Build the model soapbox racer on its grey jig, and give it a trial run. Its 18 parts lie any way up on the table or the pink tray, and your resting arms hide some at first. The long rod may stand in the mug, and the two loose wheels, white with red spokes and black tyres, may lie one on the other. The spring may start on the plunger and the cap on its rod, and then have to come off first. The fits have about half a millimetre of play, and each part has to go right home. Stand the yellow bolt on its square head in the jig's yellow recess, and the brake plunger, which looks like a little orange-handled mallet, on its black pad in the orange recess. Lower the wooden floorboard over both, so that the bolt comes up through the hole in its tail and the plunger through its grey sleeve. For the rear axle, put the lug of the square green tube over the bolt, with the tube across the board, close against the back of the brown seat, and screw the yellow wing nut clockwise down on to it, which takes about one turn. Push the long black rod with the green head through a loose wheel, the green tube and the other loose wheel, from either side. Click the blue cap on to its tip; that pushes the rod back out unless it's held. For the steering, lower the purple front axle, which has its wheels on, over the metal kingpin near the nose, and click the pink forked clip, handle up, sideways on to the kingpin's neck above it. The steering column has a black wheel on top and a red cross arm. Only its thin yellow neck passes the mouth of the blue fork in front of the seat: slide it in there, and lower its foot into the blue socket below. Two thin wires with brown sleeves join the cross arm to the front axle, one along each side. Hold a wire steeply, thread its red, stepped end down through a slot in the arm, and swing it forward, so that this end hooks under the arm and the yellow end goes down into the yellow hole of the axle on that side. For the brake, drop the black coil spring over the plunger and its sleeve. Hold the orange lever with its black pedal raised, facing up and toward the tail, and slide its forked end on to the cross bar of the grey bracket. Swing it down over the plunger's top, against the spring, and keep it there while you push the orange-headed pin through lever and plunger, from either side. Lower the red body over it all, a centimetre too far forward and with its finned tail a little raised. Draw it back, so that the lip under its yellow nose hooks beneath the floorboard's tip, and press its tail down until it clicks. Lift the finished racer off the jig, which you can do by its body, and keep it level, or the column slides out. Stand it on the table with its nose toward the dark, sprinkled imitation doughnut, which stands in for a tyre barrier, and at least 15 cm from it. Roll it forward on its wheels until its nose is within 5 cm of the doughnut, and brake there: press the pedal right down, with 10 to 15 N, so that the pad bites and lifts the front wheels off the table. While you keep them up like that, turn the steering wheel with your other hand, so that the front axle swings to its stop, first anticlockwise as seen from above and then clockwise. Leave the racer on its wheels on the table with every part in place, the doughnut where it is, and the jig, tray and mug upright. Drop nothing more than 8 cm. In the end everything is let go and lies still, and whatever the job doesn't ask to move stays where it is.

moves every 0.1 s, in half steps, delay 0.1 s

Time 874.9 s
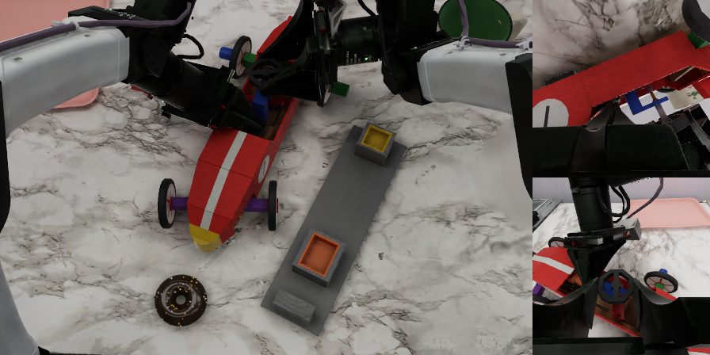C565 R489643357400505497497501600046 L490650342551585511536467587000

R500502493 L487536490492500513500
R500502493 L487536490492500513500
R496500498500506500490 L487536490492500513500
R495496504501514502490 L486536491492500513500
R496496508501530502490 L486536491492500513500
R497494512500546500490 L486536491492500513500
R496494515500558500490 L486536491492500513500
R496496518498564501490 L487536492492498513500
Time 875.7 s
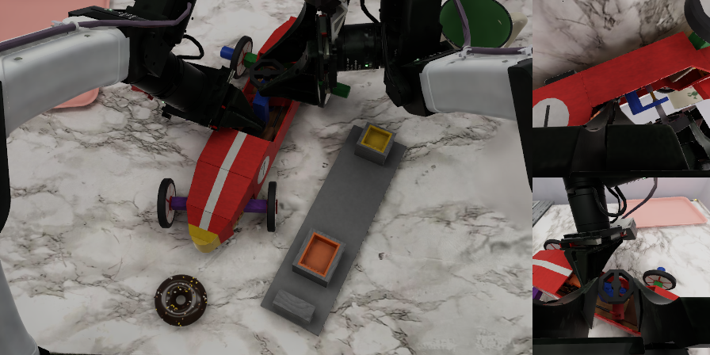C565 R489643357400505507507500600046 L490650342551585511536467587000

R499496518498568501490 L487536492492498513500
R500496517497570502490 L487536492492498513500
R503496518497570502490 L487536492494500515500
R505496516497570502490 L487536492494500515500
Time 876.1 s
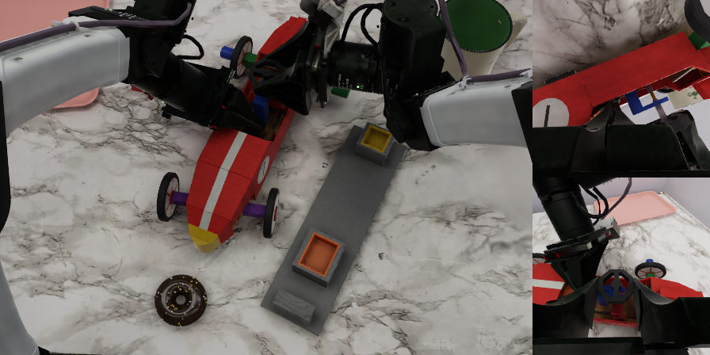C565 R490643358406506534534500594046 L490650342551585511536468587000

R506498515497570502490 L487536492492500513500
R508498514497570502490 L487536492492500513500
R507498510497568502490 L487536492492500513500
R508498507497564502490 L487536492494500515500
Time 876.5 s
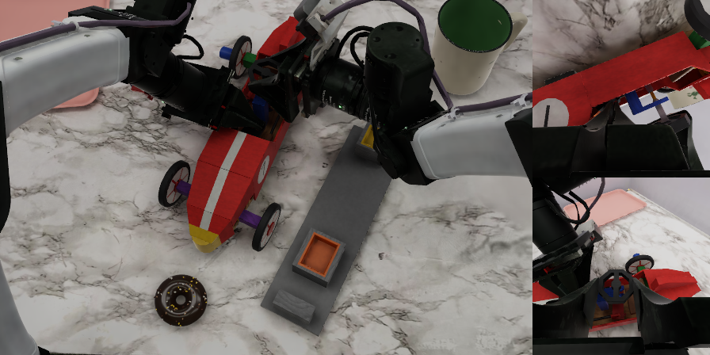C565 R490643359419508559559500581046 L490650342551585511536468587000

R504500502497550502490 L487536492494500515500
R500500497498536504490 L487536492495500514500
R499500496498524504490 L487536492495500514500
R501500494498516504490 L487536492495500514500
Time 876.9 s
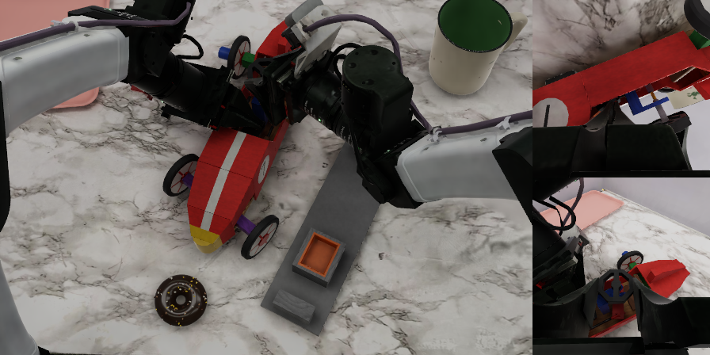C565 R490643359433508574574499567046 L490650342551585510536468587000

R501500494496510505490 L488536491494500512500
R501500494496508505490 L488536491495500514500
R500500493496508505490 L488536491495500514500
R500500493496508505490 L487536492495500514500
R500500493496508505490 L487536492495500514500
R500500493496506505490 L488536491495500514500
R500500493496506505490 L488536491495500514500
R500500493496506505490 L487536492495500514500
R500500493496508505490 L488536491495500514500
R501500494496508505490 L488536491494500512500
R501500494496508505490 L487536492495500514500
R500500493496508505490 L487532492494500515500
R500500493496508505490 L487528492495500514500
R500500493496508505490 L488520491494500512500
R500500493496506505490 L487512492495500514500
R500500493496506505490 L487504492495500514500
R501500494496508505490 L487498492495500514500
R502502496496508505490 L488492494495500514500
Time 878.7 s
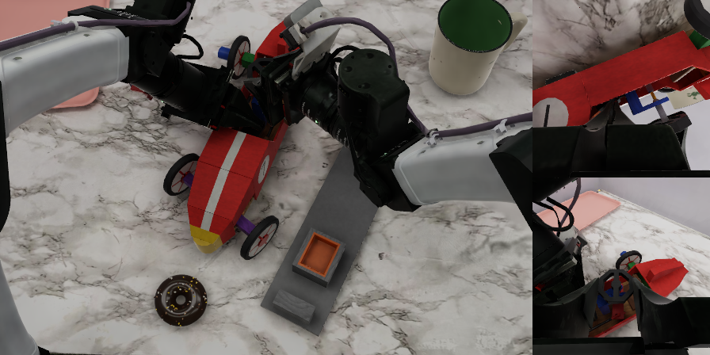C565 R490643359435508575575499566046 L490650342551586510536468587000

R504502499496508505490 L488486494496500511500
R504504499496508505490 L490480493494500509500
R504504499496508505490 L490474493496500508500
R506504501496508505490 L490464493496500508500
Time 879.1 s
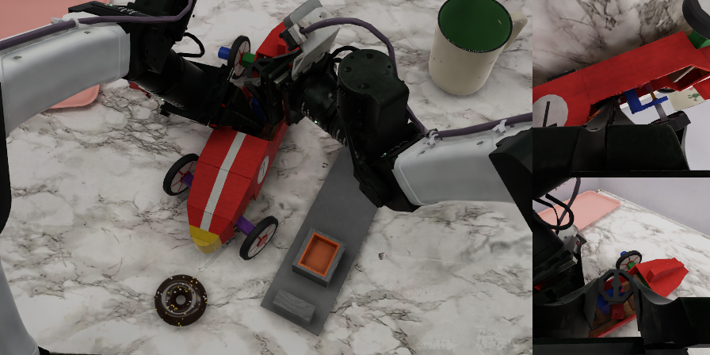C565 R490643359435508575576499566046 L490649342549587510537469588000

R506504501496508505490 L488456494498500507500
R506502501498508507490 L485438494496500505500
R507502502498510507490 L481422494
R507500502496510508490 L474400492498500504514
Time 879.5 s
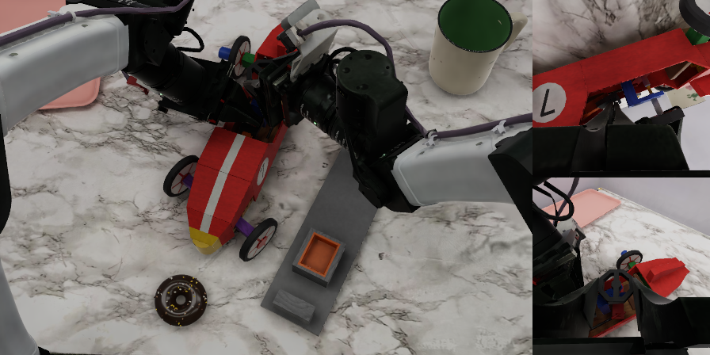C565 R490643359434509575575498566046 L489647342547588509537472588000

R507500502496508508490 L470382490501500502511
R505498504498508507519 L467364490504502499528
R504498502498506507519 L462352493510502497517
R504498502499504506516 L464344495512502496531
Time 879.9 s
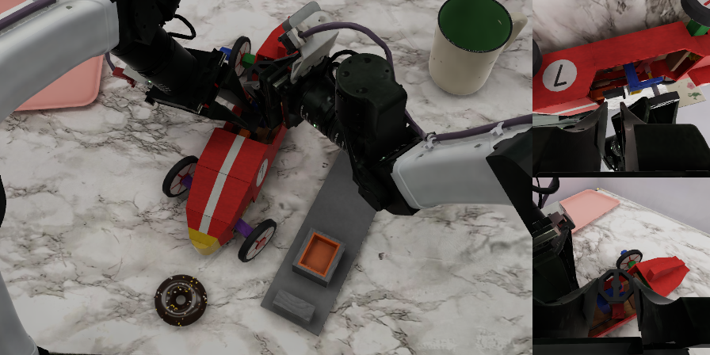C565 R490645358436510576577500564055 L486640341543590504538478590022

R499480506505502506500 L464344492512502493519
R496466508509500506500 L465350487511504494522
R496466505511498504500 L464358482508504494509
R503460500511498504500 L469376479508504494507
